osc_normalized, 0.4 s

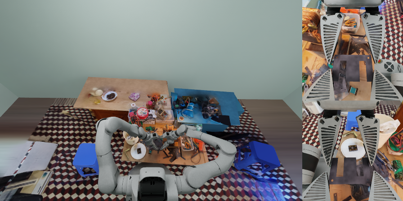R 381 -103 257, -5 57 -82, 100 8 0, 107. L 378 -62 259, 5 -48 -87, -100 -9 0, 98. Camera -69 18 1460, 65 -2 -76, -1 -100 2

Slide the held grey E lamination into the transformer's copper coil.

[0.000, 0.000, 0.000, 0.000, 0.000, 0.000, -0.60, 0.000, 0.000, 0.000, 0.000, 0.000, 0.000, -0.57]
